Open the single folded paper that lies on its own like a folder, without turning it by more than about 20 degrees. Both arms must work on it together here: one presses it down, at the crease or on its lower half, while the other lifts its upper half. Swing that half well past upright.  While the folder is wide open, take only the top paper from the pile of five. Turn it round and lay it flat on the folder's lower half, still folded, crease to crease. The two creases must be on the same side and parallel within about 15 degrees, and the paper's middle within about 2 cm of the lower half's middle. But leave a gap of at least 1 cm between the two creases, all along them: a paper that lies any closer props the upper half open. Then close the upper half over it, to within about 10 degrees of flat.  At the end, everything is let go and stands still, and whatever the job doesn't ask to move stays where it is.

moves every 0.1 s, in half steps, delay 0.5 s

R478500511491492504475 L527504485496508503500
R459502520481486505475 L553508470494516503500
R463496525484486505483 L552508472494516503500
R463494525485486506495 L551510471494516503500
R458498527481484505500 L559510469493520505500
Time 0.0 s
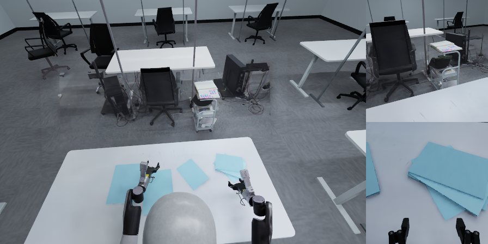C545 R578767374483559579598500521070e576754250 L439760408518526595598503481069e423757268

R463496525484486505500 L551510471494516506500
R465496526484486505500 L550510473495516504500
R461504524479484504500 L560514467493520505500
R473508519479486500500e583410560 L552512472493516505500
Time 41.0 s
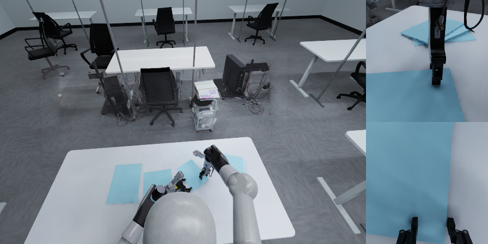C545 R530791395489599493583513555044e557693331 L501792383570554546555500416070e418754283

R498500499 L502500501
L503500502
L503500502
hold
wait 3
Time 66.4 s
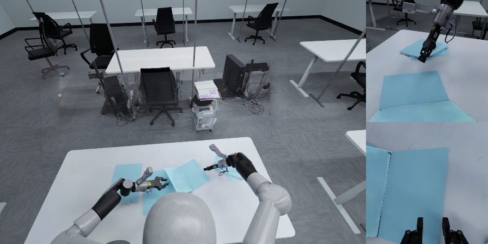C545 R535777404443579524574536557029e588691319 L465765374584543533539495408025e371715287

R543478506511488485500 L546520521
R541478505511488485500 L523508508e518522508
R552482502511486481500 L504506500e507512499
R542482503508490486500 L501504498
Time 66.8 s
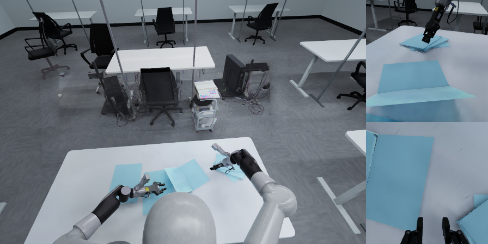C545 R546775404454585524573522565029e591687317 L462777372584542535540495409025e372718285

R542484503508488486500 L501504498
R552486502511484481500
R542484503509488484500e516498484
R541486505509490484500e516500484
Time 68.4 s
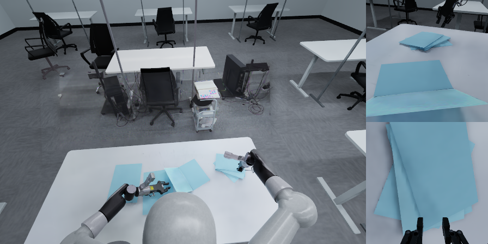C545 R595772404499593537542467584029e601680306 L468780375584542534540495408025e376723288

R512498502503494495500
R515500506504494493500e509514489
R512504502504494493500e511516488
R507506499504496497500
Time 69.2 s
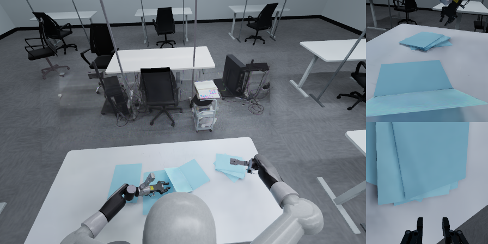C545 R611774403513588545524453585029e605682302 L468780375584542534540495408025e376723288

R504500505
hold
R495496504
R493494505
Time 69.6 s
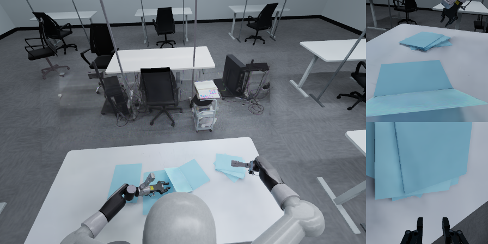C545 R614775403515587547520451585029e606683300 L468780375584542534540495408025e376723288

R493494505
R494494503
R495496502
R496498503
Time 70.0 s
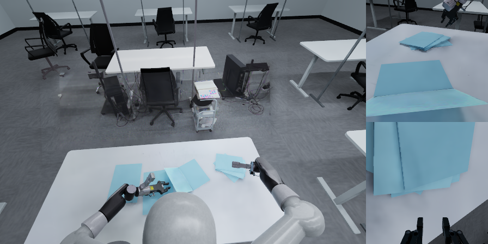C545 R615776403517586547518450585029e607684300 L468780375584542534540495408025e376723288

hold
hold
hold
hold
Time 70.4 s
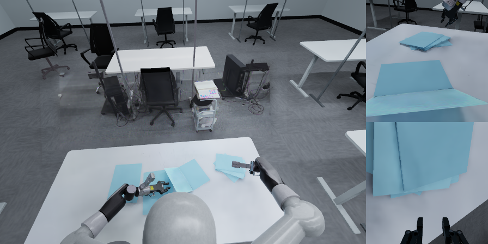C545 R615776403516586548518450585029e607684300 L468780375584542534540495408025e376723288

R506524501501496498500
R512542500501494498500
R515550494498494499500
R509542496
R504534497
R501528498
R501520498
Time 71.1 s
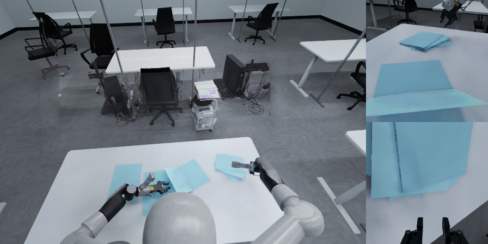C545 R615778404515586549517449584029e606685301 L468780375584542534540495408025e376723288

R500516500
R500514500
R500514500
R500512500
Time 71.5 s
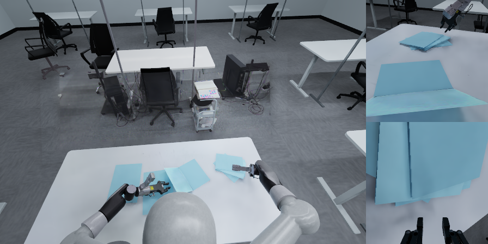C545 R617785403514586549515450585029e605688303 L468780375584542534540495408025e376723288

R499510502
R499508502
R500508500
R499508497e502512497
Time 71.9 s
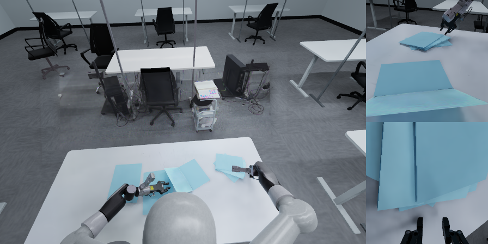C545 R617788403514586548515450585029e604690303 L468780375584542534540495408025e376723288

R499508497e502510497
R501508494
R502508492
R502508492
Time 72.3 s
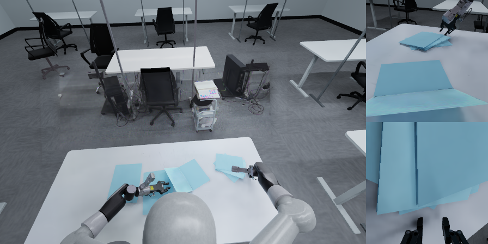C545 R617790404514586549515449585028e604691304 L468780375584542534540495408025e376723288

R502508492
R502508492
R502508492
R504508493
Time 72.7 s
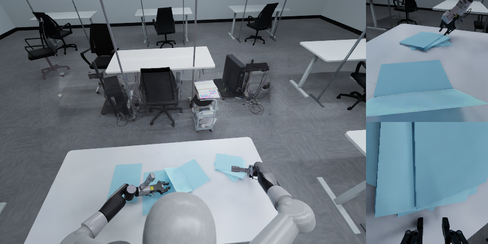C545 R616790404514586549515449585028e604691304 L468780375584542534540495408025e376723288

R504506493
R501508494
R502508492
R502506492
R502494492
R502480492
R496476503
R491478516
R488486514
R489488512
R489490512
R486494513
R485494515
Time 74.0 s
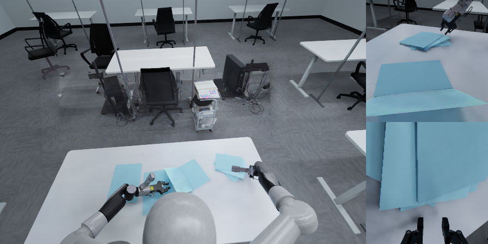C545 R616788403514587548515450585027e605690303 L468780375584542534540495408025e376723288

R488494514
R492494509
R496494507
R499496506
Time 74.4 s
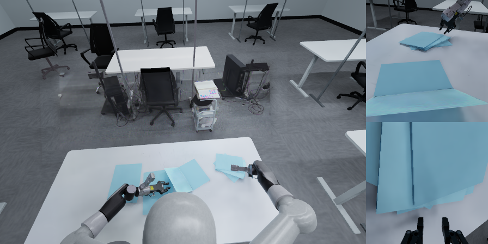C545 R614787404514587548515450585027e604690304 L468780375584542534540495408025e376723288

R499496506
R499494506
R500494504
R500494504
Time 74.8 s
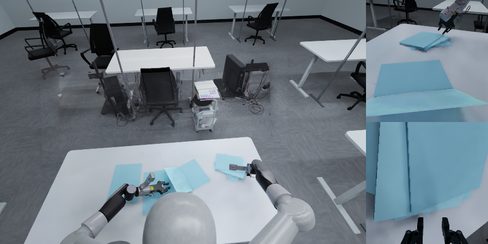C545 R612787406514587548515450585027e603690305 L468780375584542534540495408025e376723288

R498496503
hold
hold
hold
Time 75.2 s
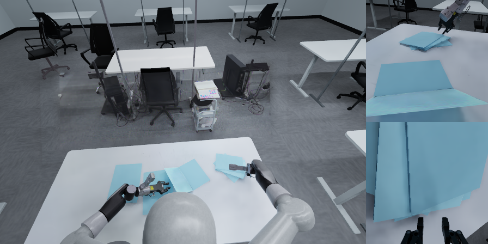C545 R612787406514587548515450585027e603690305 L468780375584542534540495408025e376723288

R494500503
R488500509
R484500512
R486500508
R492502502
R494502503
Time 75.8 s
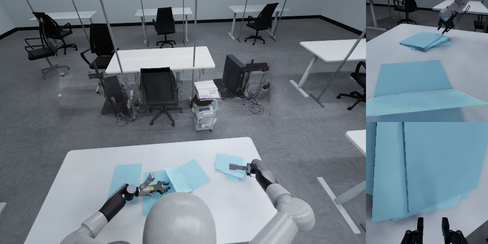C545 R612786406514586548515450585027e603690305 L468780375584542534540495408025e376723288

R491504504
R491504504
R491504504
R493502505
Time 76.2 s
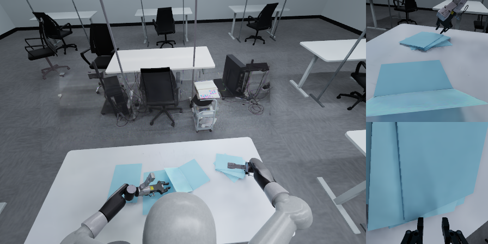C545 R610786408514586549515449585027e602690307 L468780375584542534540495408025e376723288

R493502505
hold
hold
R502502497
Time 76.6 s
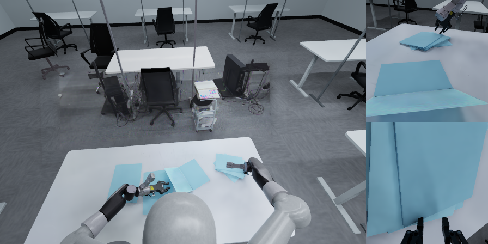C545 R608786409514586549515449585027e601690308 L468780375584542534540495408025e376723288

R502502497
hold
R508500493
R516496488
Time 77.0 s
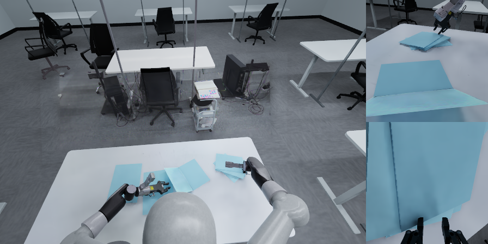C545 R606786410514586549515449585027e600690308 L468780375584542534540495408025e376723288

R526496482
R530498480
R519504486
R507508495
R497506501
R495504504
R488500509
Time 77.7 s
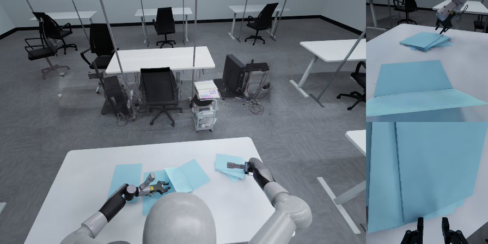C545 R610786408514586548515450585027e602690307 L468780375584542534540495408025e376723288

R484500512
R481498514
R478500515
R474500518
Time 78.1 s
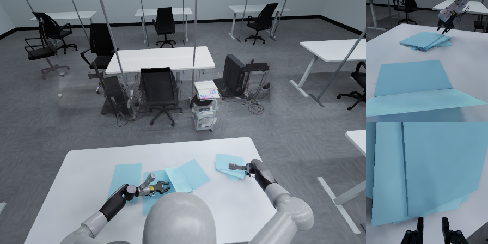C545 R611787407514586548515450585027e603690306 L468780375584542534540495408025e376723288

R474500518
R474500518
R474500518
R474500518
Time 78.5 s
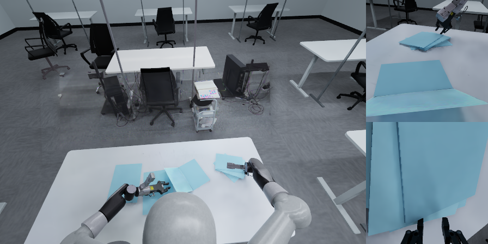C545 R609787409514586548515450585027e601691307 L468780375584542534540495408025e376723288

R473500519
R488494509
R503486499
R509472496
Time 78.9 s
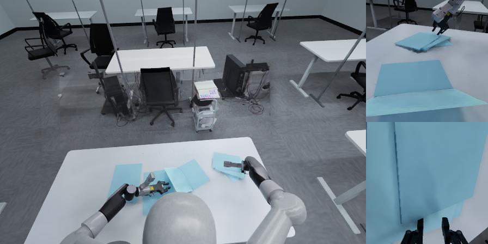C545 R604787412514586548515450585027e598691311 L468780375584542534540495408025e376723288

R506464497
R472468500503500502500
R443474500504498505500e511498488
R438482500503496506500e509504491
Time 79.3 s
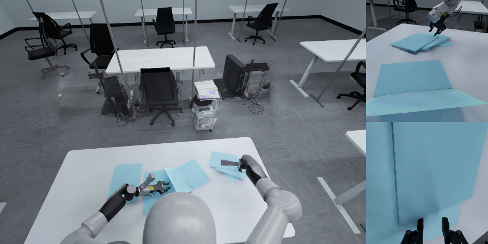C545 R600786415514586548515450585027e596691313 L468780375584542534540495408025e376723288

R439492498502498508500
R434500495502498508500
R433500497503496506500
R430502498503496506500
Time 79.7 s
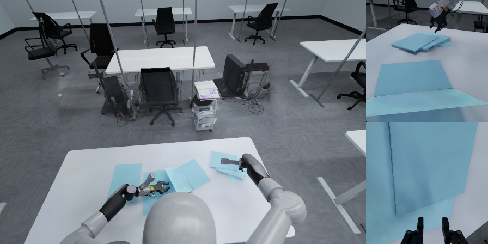C545 R599781414514586549516449585027e598689311 L468780375584542534540495408025e376723288

R425502499505496507500
R430504498503496506500
R431506496502496508500
R430506498503498506500e493522505
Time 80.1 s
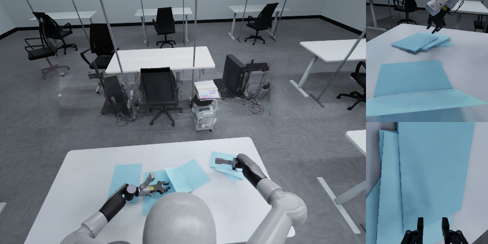C545 R585779414509586551517448584027e598689310 L468780375584542534540495408025e376723288

R435508498503496506500e493524505
R455508498502496505500
R467508498
R466508499503498504500
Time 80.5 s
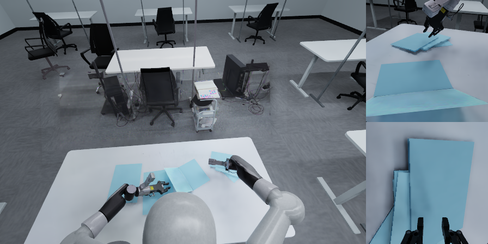C545 R572779413504584553518447583027e597691311 L468780375584542534540495408025e376723288

R464510498
R474508497
R476506498501498503500
R479504500
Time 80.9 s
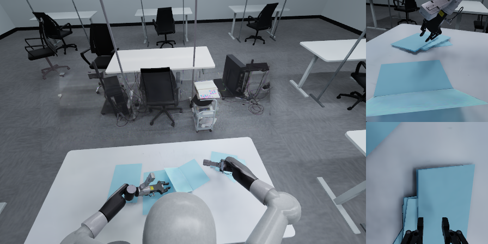C545 R562781413500584555519446582027e596694313 L468780375584542534540495408025e376723288

R482504499
R482502499
R484504500502500501500
R484504500
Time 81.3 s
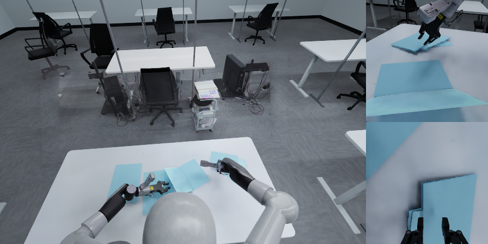C545 R556782413498583556519446582027e594695314 L468780375584542534540495408025e376723288

R489502499
R494500499
hold
hold
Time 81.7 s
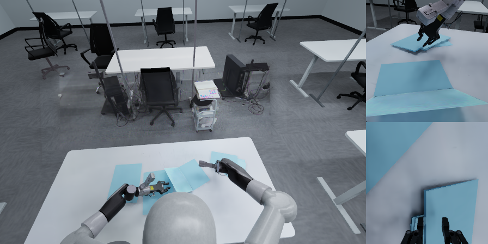C545 R554783413498583556519446582027e594696314 L468780375584542534540495408025e376723288

hold
hold
hold
hold
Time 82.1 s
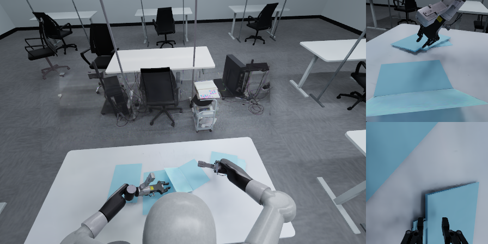C545 R552783413497583556520445581027e593697315 L468780375584542534540495408025e376723288

R483506509501498503490
R471512516501498503490
R468514516501498503493
R480510512
R493514508
R502516505
R501518503
R501512503
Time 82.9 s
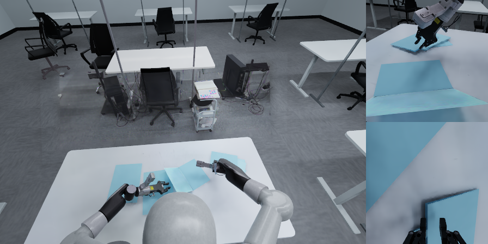C545 R548785415496582557520445581019e591698316 L468780375584542534540495408025e376723288

R502510505
R504508509
R503506506
R503506504
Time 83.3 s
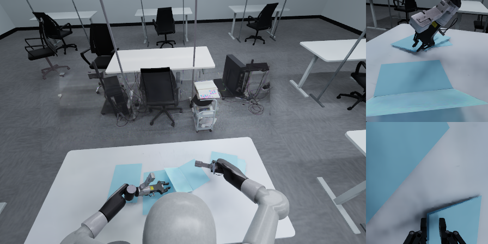C545 R547787416495582557520445581019e589700318 L468780375584542534540495408025e376723288

R502508501
R502508501
R502508501
R502504501
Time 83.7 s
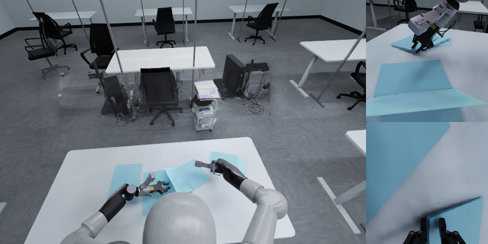C545 R547789417495582557520445581019e587701318 L468780375584542534540495408025e376723288

hold
hold
hold
hold
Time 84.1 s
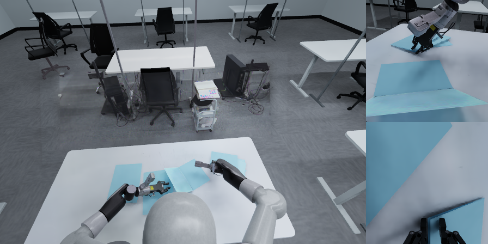C545 R547790417495582557520445581019e587701318 L468780375584542534540495408025e376723288

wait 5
R503502499500500500482
R503502499500500500482
R501500498500500500485
R501500498500500500486
R501492498502500497486
R501482498507500492490
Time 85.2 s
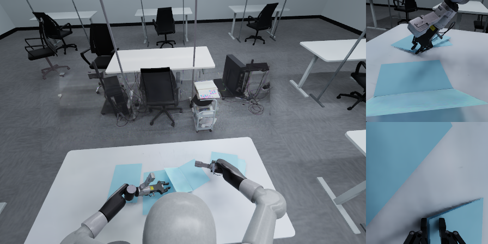C545 R547790418495582557519445581017e587701318 L468780375584542534540495408025e376723288

R502472501514500492490
R500466504517500491487
R500464504517500494489
R496462507518498496490
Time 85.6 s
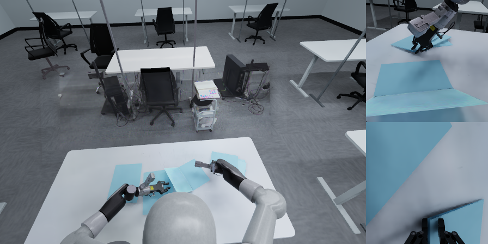C545 R547790417495582557519445581015e587701318 L468780375584542534540495408025e376723288

R499454513513488498491
R499448522504480500492
R502458522502488501492
R506476515
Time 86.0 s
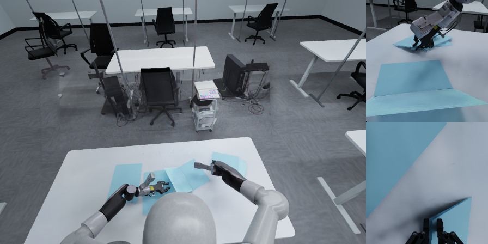C545 R547786417501577564516437576010e589700317 L468780375584542534540495408025e376723288

R500490504
R500492504
R500492504
R498492503
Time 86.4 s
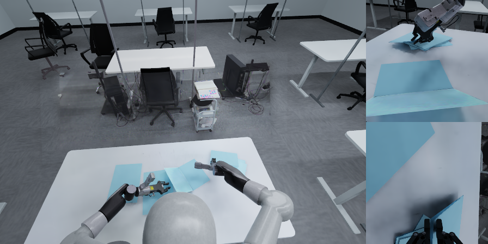C545 R547779419496573568509433573009e592698316 L468780375584542534540495408025e376723288

R498494503
R498496503
R499496502
hold
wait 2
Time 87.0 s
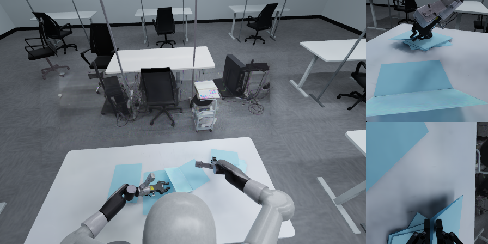C545 R547778420495573568508432573009e592696316 L468780375584542534540495408025e376723288

hold
R501490482503484499492
R502480464503468499492
R513484452500464500492
R512488450502464501492
R513494448503464499492
R512496445501464498492
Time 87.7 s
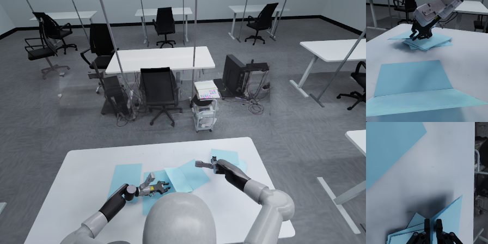C545 R547776420493572569506432573009e593696315 L468780375584542534540495408025e376723288

R511496447500464500492
R511496447500466500492
R513498448500466500492
R510500449502464501492e522506464
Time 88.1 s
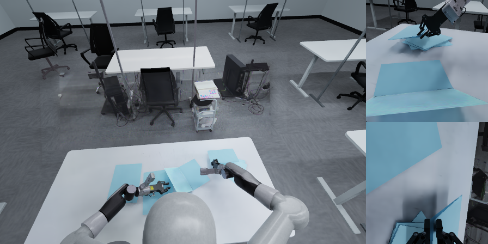C545 R547773411475571566487430570008e601692307 L468780375584542534540495408025e376723288

R514500451502464501492e519508467
R513502448500466500492
R512502450500466500492
R511502451502466501492
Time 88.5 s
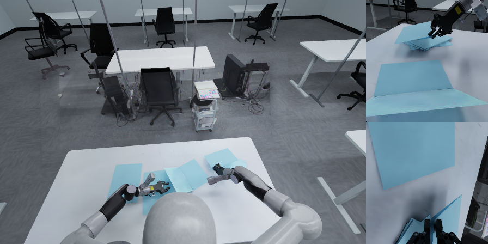C545 R547772400458570557468429563008e608690299 L468780375584542534540495408025e376723288

R513504452502466501492
R512504450500466500492
R512506450500466500492
R511506451502464501492
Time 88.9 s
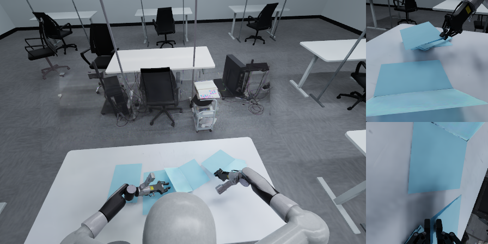C545 R548772388443569544453428551008e611690293 L468780375584542534540495408025e376723288

R510508449500464500492
R507508451499466502492
R504508452499464502492
R505510450499464502493
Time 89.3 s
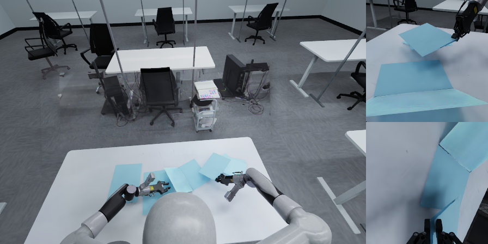C545 R549772379434569530442428538008e612690292 L468780375584542534540495408025e376723288

R504510452499464502493
R504512452499464502493
R500508472499480502493
R499510477499484502493
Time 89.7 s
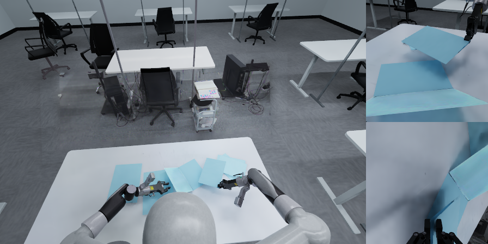C545 R551773367427568509434427518008e611691292 L468780375584542534540495408025e376723288

R502512471500478500493
R500512470500478500493e486480524
R500508484500486500493e487476523
R504508493501488498493
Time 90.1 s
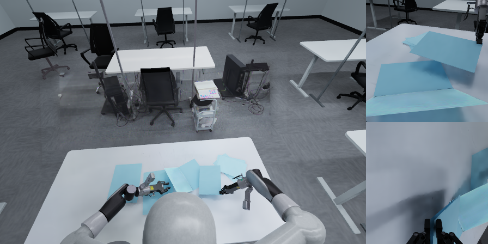C545 R552774357426567491433426501008e610694295 L468780375584542534540495408025e376723288

R501510494502488501493
R500514491500488500493
R502514492500490500493e484488525
R500512491500490500493e482486524
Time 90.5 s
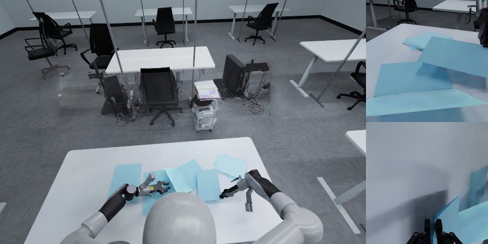C545 R552776351427566482434425493008e609693297 L468780375584542534540495408025e376723288

R504510493499488497493
R500510496501490498493
R500508500
hold
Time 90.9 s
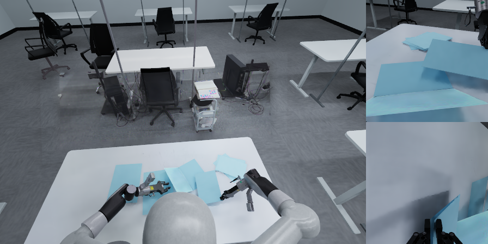C545 R553778349429566475435425487008e606691301 L468780375584542534540495408025e376723288

hold
hold
hold
hold
